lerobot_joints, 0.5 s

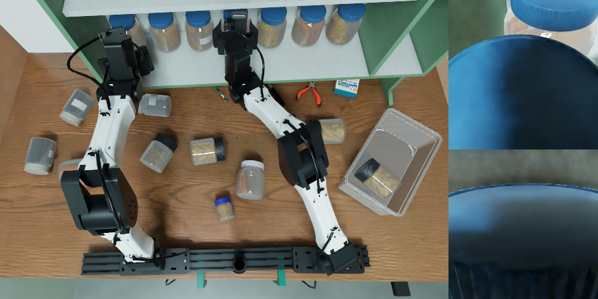R joints 28 147 124 22 29 -1, 665 6 261, 100 -3 0, -3 -100 1, 83. L joints 2 108 90 -15 -16 -9, 545 319 266, 80 31 -51, 35 -93 -1, 84. Camera 22 34 916, 35 1 -94, -1 -100 -2
{"right_j1.pos": 28.5, "right_j2.pos": 146.6, "right_j3.pos": 123.5, "right_j4.pos": 22.3, "right_j5.pos": 29.4, "right_j6.pos": -0.8, "right_grip.pos": 90, "left_j1.pos": 1.6, "left_j2.pos": 107.6, "left_j3.pos": 89.7, "left_j4.pos": -15.0, "left_j5.pos": -15.7, "left_j6.pos": -9.3, "left_grip.pos": 91}

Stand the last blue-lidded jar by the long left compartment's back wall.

{"right_j1.pos": 28.5, "right_j2.pos": 146.8, "right_j3.pos": 123.6, "right_j4.pos": 22.2, "right_j5.pos": 29.4, "right_j6.pos": -0.8, "right_grip.pos": 74, "left_j1.pos": 1.6, "left_j2.pos": 107.7, "left_j3.pos": 90.2, "left_j4.pos": -15.4, "left_j5.pos": -15.7, "left_j6.pos": -9.3, "left_grip.pos": 74}
